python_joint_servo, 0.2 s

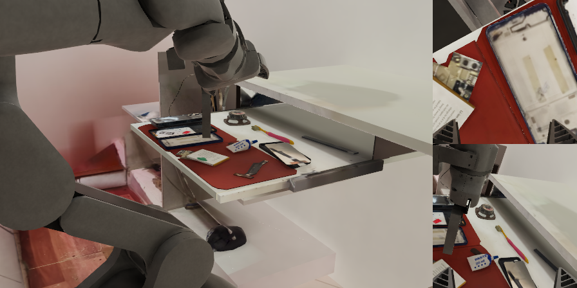R joints -154 -45 52 -144 33 -9 35, 383 -210 224, 67 62 -41, 74 -59 32, 93. L joints -10 18 110 -75 29 -64 -48, 473 31 58, 0 0 -100, 58 82 0, 84. Camera -140 -875 389, 55 77 -33, 82 -58 0
right.servo_j([-2.683, -0.782, 0.912, -2.513, 0.581, -0.149, 0.608])
right.gripper.move(0.093)
left.servo_j([-0.181, 0.309, 1.924, -1.318, 0.510, -1.111, -0.845])
left.gripper.move(0.084)

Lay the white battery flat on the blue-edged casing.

right.gripper.move(0.095)
left.servo_j([-0.159, 0.249, 1.862, -1.296, 0.662, -1.223, -0.746])
